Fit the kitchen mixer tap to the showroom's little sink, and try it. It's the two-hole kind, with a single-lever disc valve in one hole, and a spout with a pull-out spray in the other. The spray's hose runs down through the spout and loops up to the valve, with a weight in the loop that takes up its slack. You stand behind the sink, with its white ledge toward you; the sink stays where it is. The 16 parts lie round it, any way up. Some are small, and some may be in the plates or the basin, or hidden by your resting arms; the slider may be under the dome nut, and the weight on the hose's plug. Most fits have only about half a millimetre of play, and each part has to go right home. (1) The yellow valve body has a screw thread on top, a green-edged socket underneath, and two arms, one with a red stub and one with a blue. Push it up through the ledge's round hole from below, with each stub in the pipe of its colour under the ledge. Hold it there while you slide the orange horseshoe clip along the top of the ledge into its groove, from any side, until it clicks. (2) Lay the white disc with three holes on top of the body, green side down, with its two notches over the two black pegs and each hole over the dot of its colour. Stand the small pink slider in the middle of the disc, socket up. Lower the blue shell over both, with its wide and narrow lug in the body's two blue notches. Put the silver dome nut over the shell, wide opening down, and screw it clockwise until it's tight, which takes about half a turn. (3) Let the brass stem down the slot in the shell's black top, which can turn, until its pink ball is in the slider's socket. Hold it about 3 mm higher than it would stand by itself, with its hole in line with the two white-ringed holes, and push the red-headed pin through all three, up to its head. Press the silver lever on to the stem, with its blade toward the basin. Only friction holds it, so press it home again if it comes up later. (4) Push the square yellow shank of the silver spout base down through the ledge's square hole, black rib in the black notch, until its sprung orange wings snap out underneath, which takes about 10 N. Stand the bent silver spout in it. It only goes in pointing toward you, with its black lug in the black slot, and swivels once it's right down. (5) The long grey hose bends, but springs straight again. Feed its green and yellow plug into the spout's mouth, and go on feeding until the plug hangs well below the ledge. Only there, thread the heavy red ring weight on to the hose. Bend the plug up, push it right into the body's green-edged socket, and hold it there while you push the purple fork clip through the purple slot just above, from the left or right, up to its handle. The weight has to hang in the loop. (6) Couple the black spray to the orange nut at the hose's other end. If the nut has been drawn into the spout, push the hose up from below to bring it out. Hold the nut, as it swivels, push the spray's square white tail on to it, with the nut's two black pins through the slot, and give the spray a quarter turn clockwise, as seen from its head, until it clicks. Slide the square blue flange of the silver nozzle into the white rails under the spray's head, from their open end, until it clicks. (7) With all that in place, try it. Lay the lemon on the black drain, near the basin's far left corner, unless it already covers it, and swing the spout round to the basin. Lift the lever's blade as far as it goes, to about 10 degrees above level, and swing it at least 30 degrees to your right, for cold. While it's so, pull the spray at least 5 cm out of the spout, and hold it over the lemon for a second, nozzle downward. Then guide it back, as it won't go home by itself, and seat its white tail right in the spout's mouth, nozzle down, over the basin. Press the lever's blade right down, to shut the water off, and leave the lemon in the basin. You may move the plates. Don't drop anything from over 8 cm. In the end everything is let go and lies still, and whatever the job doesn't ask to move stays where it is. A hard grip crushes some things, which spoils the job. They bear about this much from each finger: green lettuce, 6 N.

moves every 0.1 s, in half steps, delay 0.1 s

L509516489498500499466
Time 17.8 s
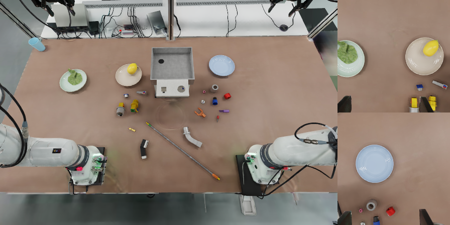C570 R623615410498600506597503475084e635567288 L383612406497600502600503508085e374568288

L520534479496502500465
L532556466494502499467
L543568456494502499483
L549574445494502499500
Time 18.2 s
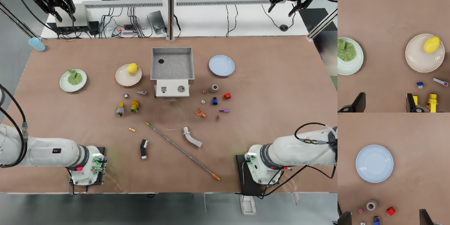C570 R623615410498600506597503475084e635567288 L384617404497600499600503506052e374568287

L541554448
L541552443497500498500
L540552440497500498500
L544560438495500497500
